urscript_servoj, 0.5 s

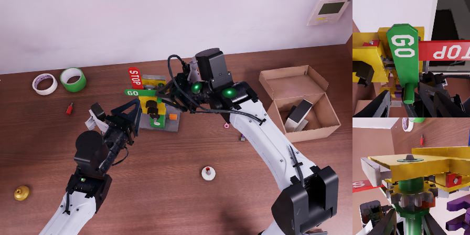R joints 20 99 91 -32 -40 58, 401 16 291, 32 81 -49, -13 -48 -87, 25. L joints -19 71 37 31 14 -88, 374 86 290, 84 -54 -4, 2 -4 100, 40. Camera -1 1 919, 47 -3 -88, -9 -100 -2
servoj([0.3444, 1.7277, 1.5894, -0.5613, -0.7012, 1.0162]) # right
rq_move(187) # right
servoj([-0.3261, 1.2352, 0.6492, 0.5407, 0.2508, -1.5335]) # left
rq_move(147) # left

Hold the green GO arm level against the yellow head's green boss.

servoj([0.2283, 1.6143, 1.6218, -0.7782, -0.7372, 0.9117]) # right
rq_move(128) # right
rq_move(145) # left
